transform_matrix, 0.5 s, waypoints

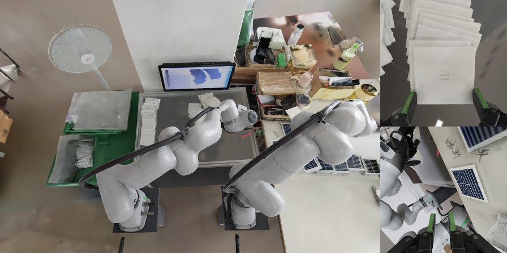R 290 -629 178, -1 88 -48, -42 -44 -80, 25. L 516 -278 3, 42 25 -87, 51 -86 0, 91. Camera -166 -30 1246, 46 0 -89, -2 -100 -1
right matrix: 0.909 -0.416 -0.009 0.290 -0.191 -0.436 0.880 -0.629 -0.370 -0.798 -0.475 0.178; gripper: 0.025
left matrix: 0.749 0.513 0.418 0.516 0.449 -0.858 0.248 -0.278 0.486 0.002 -0.874 0.003; gripper: 0.091

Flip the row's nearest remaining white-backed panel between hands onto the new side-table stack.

right matrix: 0.909 -0.416 -0.009 0.290 -0.191 -0.436 0.880 -0.629 -0.369 -0.798 -0.476 0.178
left matrix: 0.763 0.505 0.404 0.518 0.440 -0.863 0.248 -0.286 0.474 -0.011 -0.881 -0.010; gripper: 0.082
